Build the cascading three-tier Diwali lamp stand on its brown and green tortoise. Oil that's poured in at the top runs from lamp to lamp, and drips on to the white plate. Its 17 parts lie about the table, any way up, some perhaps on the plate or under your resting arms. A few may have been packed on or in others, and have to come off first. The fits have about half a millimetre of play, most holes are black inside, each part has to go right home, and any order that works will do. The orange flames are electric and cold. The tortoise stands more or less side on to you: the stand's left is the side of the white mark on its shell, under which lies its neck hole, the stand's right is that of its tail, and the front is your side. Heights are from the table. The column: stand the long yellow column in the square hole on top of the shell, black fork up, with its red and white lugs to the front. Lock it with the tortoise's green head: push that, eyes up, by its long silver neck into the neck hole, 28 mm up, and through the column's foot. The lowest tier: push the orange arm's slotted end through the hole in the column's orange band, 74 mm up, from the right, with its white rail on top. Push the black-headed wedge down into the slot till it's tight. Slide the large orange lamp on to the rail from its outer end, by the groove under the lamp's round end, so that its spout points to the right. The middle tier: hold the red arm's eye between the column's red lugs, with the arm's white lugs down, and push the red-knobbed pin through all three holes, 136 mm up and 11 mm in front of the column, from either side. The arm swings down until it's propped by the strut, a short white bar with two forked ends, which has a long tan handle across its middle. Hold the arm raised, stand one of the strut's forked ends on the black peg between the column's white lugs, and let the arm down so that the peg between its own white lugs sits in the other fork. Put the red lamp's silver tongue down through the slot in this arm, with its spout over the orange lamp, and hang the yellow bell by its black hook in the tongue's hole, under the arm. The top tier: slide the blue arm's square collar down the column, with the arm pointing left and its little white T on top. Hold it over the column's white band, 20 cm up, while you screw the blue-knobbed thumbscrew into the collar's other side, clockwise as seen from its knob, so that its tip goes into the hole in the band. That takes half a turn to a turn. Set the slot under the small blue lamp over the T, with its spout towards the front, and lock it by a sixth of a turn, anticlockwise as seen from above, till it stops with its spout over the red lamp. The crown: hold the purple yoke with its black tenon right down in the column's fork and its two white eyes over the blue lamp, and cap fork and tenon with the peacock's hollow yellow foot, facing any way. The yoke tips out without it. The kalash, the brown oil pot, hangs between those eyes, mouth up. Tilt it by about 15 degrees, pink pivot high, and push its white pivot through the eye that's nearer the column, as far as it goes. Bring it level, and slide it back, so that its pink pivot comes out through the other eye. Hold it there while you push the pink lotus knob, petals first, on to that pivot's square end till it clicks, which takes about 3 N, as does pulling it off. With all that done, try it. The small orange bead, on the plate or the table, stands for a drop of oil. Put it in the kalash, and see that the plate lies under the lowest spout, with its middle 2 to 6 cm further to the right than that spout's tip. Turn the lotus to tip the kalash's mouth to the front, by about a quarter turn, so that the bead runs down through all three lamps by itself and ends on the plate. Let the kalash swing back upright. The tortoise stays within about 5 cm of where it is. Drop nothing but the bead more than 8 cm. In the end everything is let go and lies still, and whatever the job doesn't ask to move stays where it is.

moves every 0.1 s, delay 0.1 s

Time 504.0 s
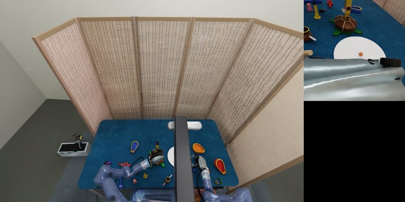C546 R585797356419549533528482594036e632735276 L509774369496530595600501504017e422729311

L500505500
L500507499
L500508499
L500508500
L500508500
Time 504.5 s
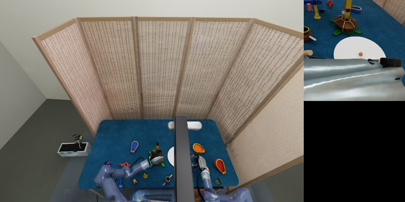C546 R585797356419549533528482594036e632735276 L509777369496530595600501504017e423730311

L500508500
L500507500
L500507499
L500506499
L500506499
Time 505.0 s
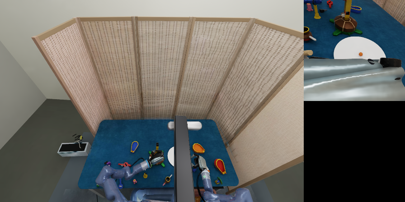C546 R585797356419549533528482594036e632735276 L509780369496530595600501503017e424732311

L500505500
L500506499
L500500500500500500490
hold
hold
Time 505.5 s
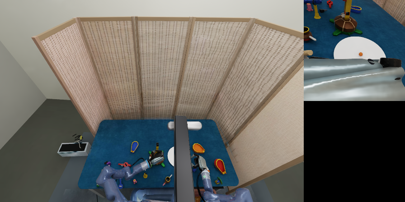C546 R585797356419549533528482594036e632735276 L509780369496529596600501503017e425733311

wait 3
L499501499499500501490
L499502499
L499504500
L499505500
L499504500
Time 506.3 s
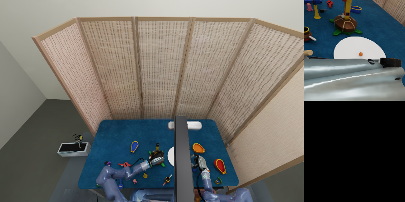C546 R585797356419549533528482594036e632735276 L509781369496530595600501503017e425732311

L499503500
L499503500
L499504500
L499504500
L499502500
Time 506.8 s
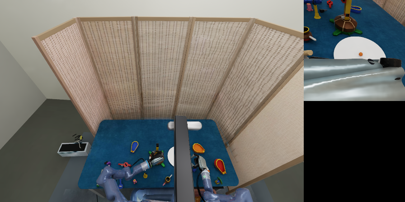C546 R585797356419549533528482594036e632735276 L509782369496530595600502503017e425733311

hold
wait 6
L500501500499499500517
L500500500499499500517
L500500500499500500513
L502497500
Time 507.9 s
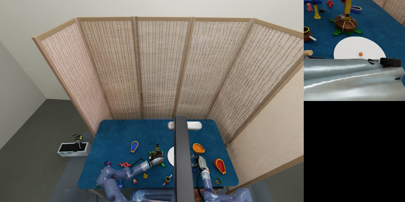C546 R585797356419549533528482594036e632735276 L509783369495531595600502504024e425733311

L501493494
L499490488
L496482480500499499500
L494475476500498498500
L481471481499493492518
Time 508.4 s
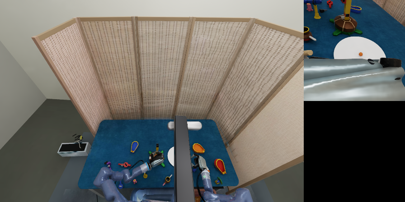C546 R585797356419549533528482594036e632735276 L508777363496530595600501504025e421732308

L467471489499488487518
L460472493500486484512
L461471493500487484505
L463476494500489486500
L466480496501490487500
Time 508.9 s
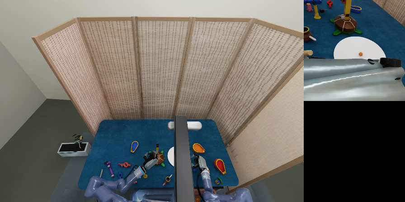C546 R585797356419549533528482594036e632735276 L492763357485532593595479523040e410733295

L472485497501491490500
L472485496500491490500
L469484496500491489500
L471486497500492490500
L470487497501492490500
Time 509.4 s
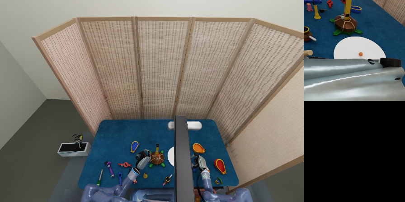C546 R585797356419549533528482594036e632735276 L477756355476535590584462537040e406734286

L468487497501491488500
L470488498501491490500
L469490497500491490500
L466490497500491488500
L467491497500491490500
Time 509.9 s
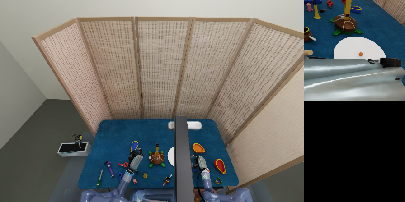C546 R585797356419549533528482594036e632735276 L462750354470540587570447548040e404734278

L468492497501491490500
L465493496501490489500
L468494497501491490500
L468496496500491489500
L465497494500491488500
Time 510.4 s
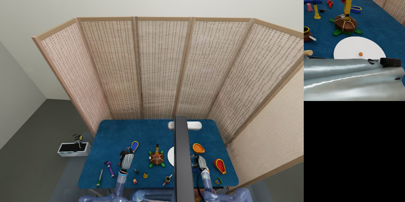C546 R585797356419549533528482594036e632735276 L447747352465544583553436556040e403735272

L468498494500491490500
L468499494501491491500
L466500493501490489500
L468500493500491490500
L469502493500491489500
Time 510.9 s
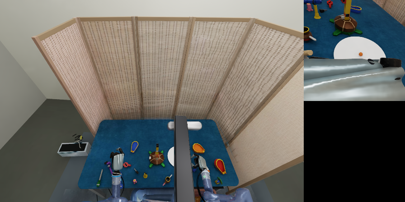C546 R585797356419549533528482594036e632735276 L430747349461551577529428563040e403735265

L466503492501490489500
L470504492501491490500
L470506491500491490500
L468508489500490489500
L471507490500491490500
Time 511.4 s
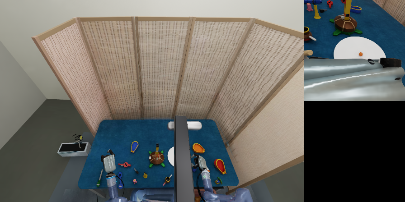C546 R585797356419549533528482594036e632735276 L414750344460558571505424565040e404736260

L473508489501491490500
L470510488501490489500
L473509489500491490500
L475511488500491490500
L474514486501490488500
